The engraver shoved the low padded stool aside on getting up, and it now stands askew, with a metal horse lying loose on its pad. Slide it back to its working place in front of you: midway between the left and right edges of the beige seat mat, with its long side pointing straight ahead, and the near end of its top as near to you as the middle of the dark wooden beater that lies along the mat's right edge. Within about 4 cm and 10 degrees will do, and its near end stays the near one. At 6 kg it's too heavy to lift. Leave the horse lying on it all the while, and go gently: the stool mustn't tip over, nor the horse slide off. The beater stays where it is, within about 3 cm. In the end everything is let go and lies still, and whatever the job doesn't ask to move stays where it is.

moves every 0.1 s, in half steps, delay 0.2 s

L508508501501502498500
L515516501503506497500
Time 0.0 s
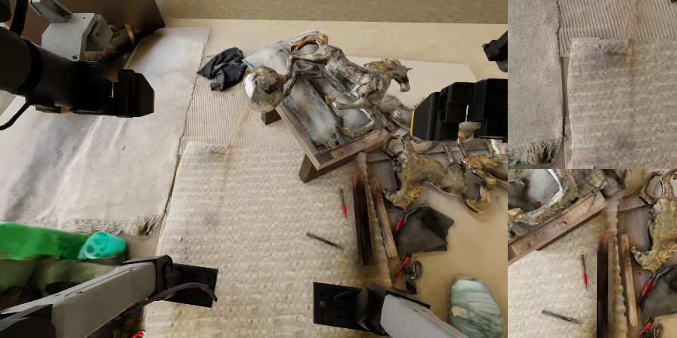C565 R575565299505589545599500489094 L444563316505588547600500490094

L535534504508512495500
L554540503514520492500
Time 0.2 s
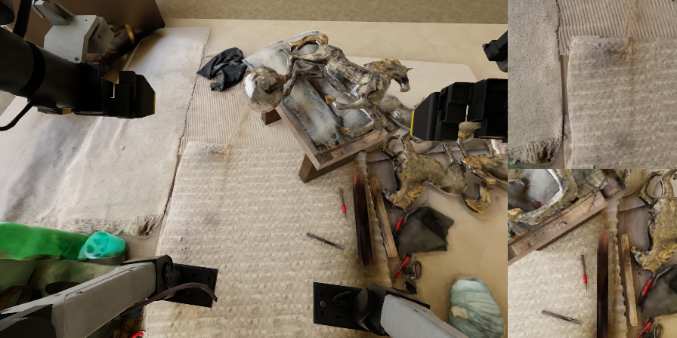C565 R575565299505589545599500489094 L444565316505589546600500490094

L553526496512518491500
L555528495512518490500
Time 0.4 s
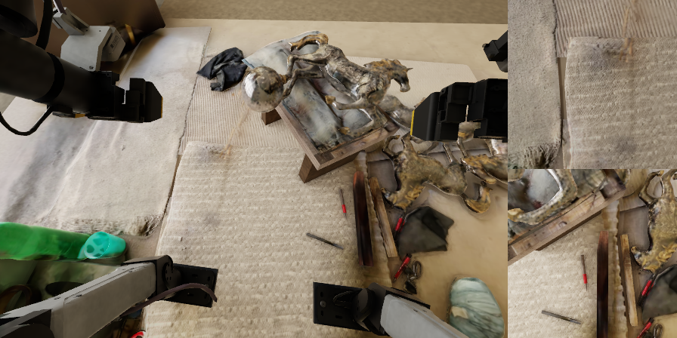C565 R575565299505589545599500489094 L446570318506588547599500487094

L562534499516520487500
L569546498514522486500
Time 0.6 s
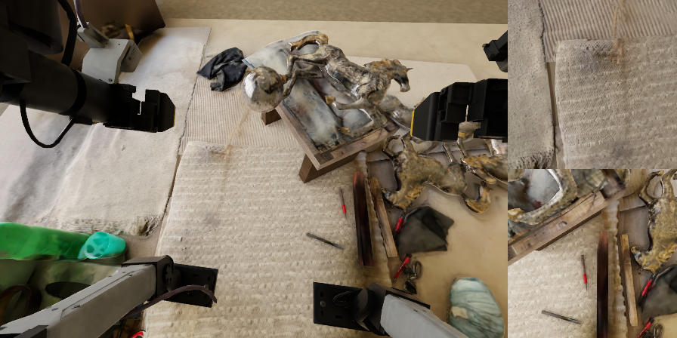C565 R575565299505589545599500489094 L450573318509587548598499483094

L572548496514524484500
L572548496514524484500
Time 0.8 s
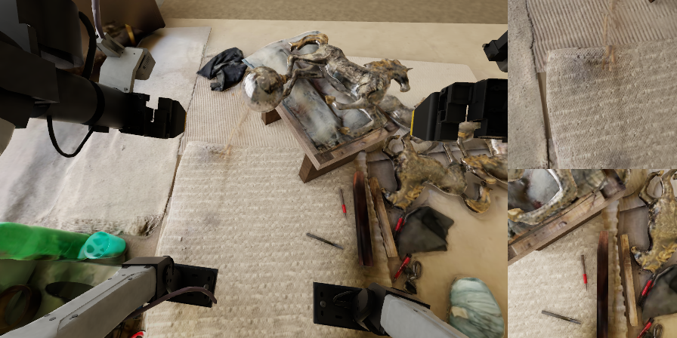C565 R575565299505589545599500489094 L454578319514585551597498477094

L572546494512524485500
L572546494512524485500
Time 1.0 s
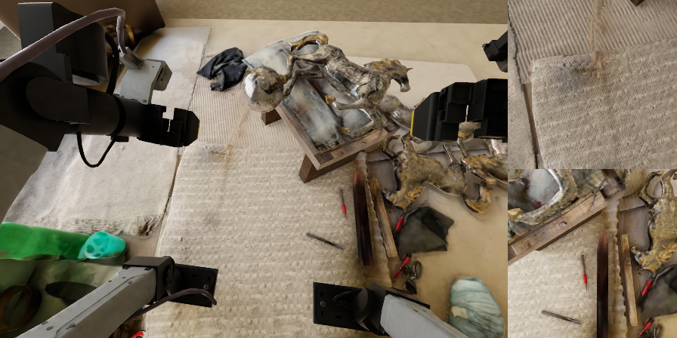C565 R575565299505589545599500489094 L459583319519582553596497471094

L572548496512524483500
L570548494512524485500
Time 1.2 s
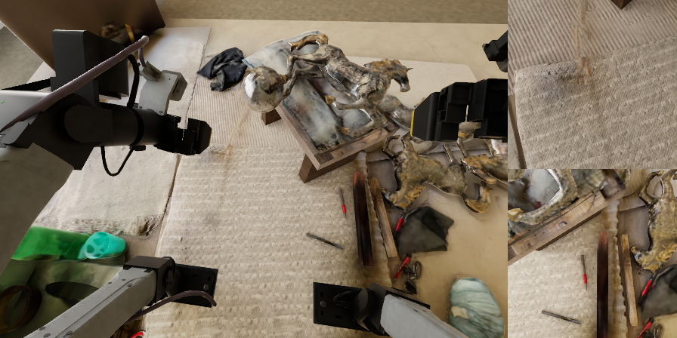C565 R575565299505589545599500489094 L464588320524580555594495465094

L571548492510526484500
L573546493512526485500
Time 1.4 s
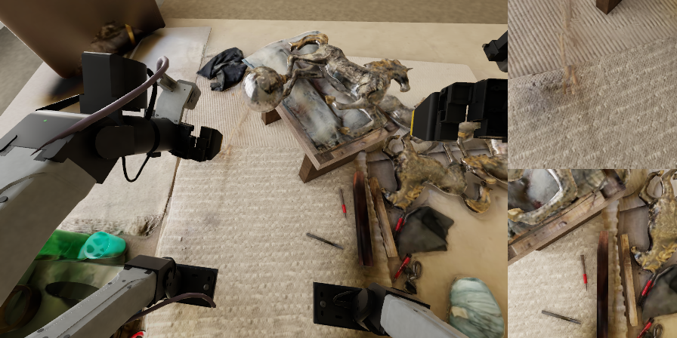C565 R575565299505589545599500489094 L469594320530577556591494460094

L570546494510526484500
L571550492510526484500
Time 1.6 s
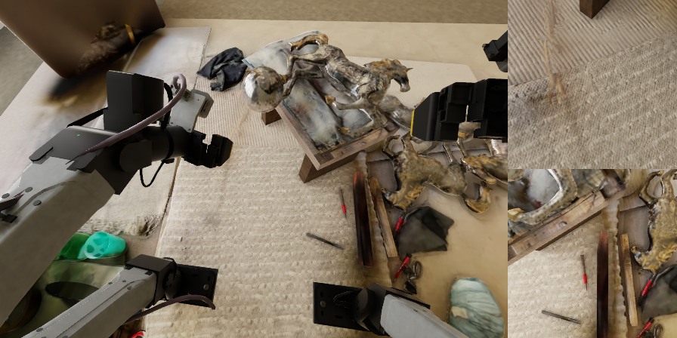C565 R575565299505589545599500489094 L474599321535574557588493454094

L571558492507526486500
L570564489505526487500
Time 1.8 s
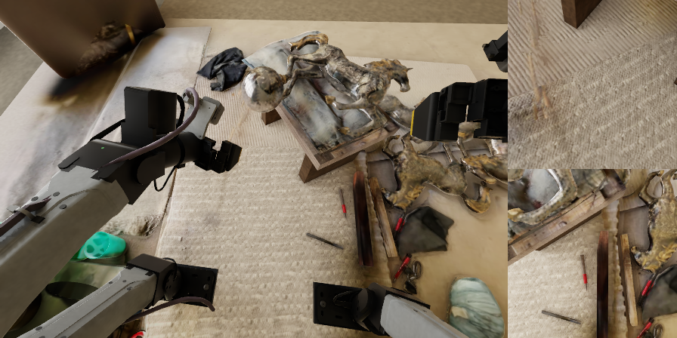C565 R575565299505589545599500489094 L480603321541570558585493448094

L570564489502526488500
L570562489504526489500
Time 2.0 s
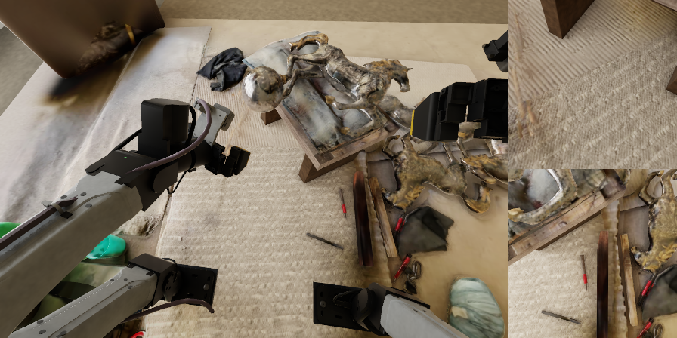C565 R575565299505589545599500489094 L485608322547566558581493442094

L571562487504526489500
L569562487504526489500
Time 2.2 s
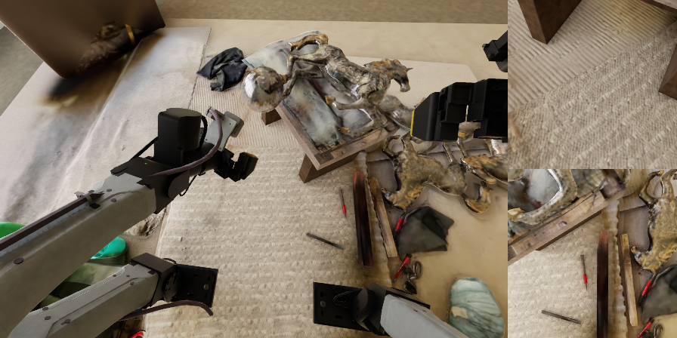C565 R575565299505589545599500489094 L490613322552563557577493437094

L569564485504526489500
L568564484504528489500
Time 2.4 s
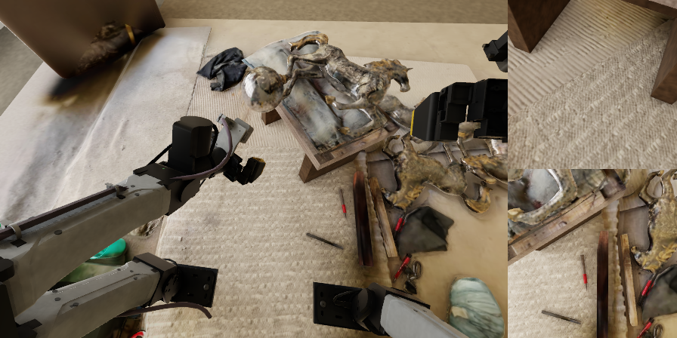C565 R575565299505589545599500489094 L495618322557560556573493432094

L566566482503528491500
L566566482503528491500
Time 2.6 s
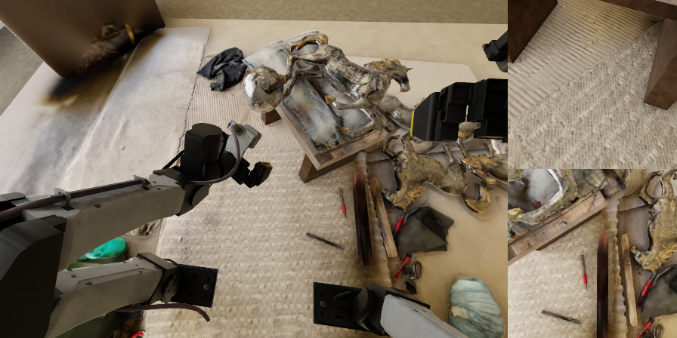C565 R575565299505589545599500489094 L501623323562556555569494428094

L569562480505528491500
L569564480505530491500
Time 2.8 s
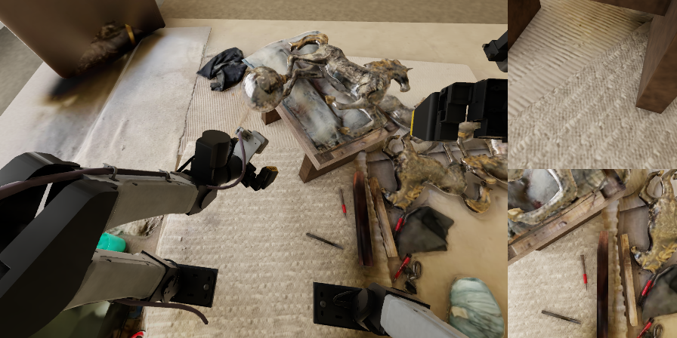C565 R575565299505589545599500489094 L506628323567553552565493424094

L569562480507530492500
L571556486510530491500
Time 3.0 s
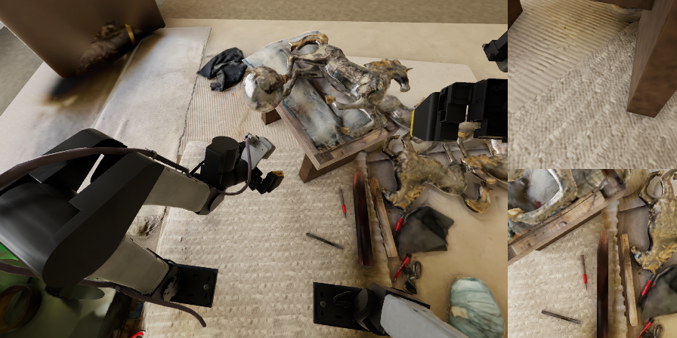C565 R575565299505589545599500489094 L511634322571550549560493420094

L573542493514528490500
L568532495514526490500
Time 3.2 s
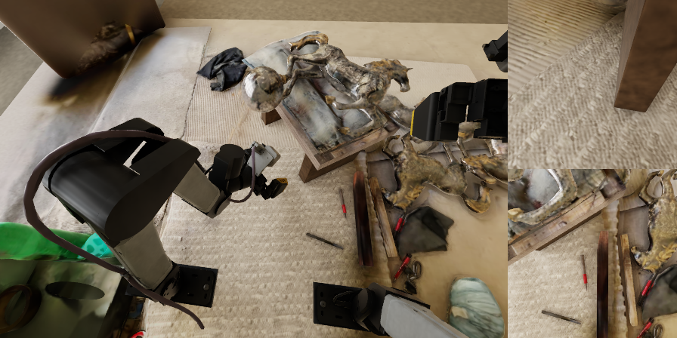C565 R575565299505589545599500489094 L515641320575549545555493417094

L557524495512522491500
L546514496509518493500
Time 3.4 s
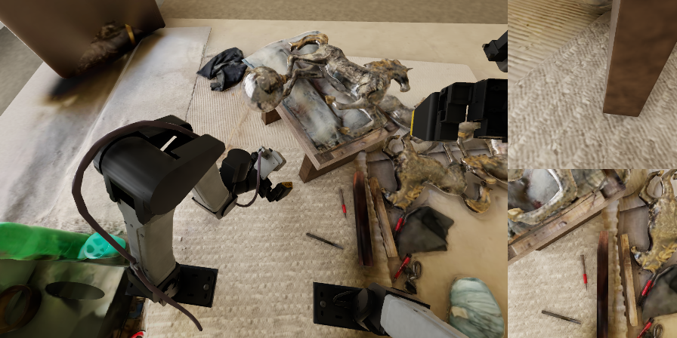C565 R575565299505589545599500489094 L519645319578546542550494413094

L542508496509518493500
L537506497509516493500
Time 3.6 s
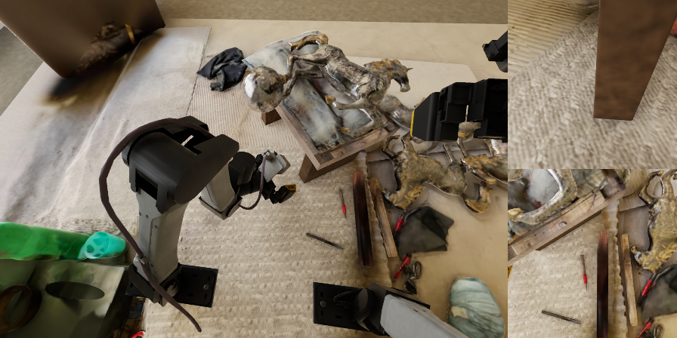C565 R575565299505589545599500489094 L522648319580544540547495412094

L536504496508516495500
L534504495508514495500
